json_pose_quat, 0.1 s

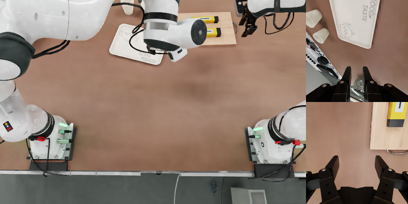R 466 -392 200, 0 1 -100, 100 5 0, 65. L 342 61 286, 49 46 -74, -87 24 -43, 22. Camera -222 21 1028, 35 2 -94, 2 -100 -1
{"right": {"position": [0.466, -0.392, 0.200], "rotation": [0.004, -0.689, -0.725, -0.003], "gripper": 0.065}, "left": {"position": [0.342, 0.061, 0.286], "rotation": [0.359, -0.615, 0.701, 0.011], "gripper": 0.022}}

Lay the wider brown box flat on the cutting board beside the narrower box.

{"right": {"position": [0.469, -0.391, 0.201], "rotation": [0.003, -0.689, -0.725, -0.005]}}
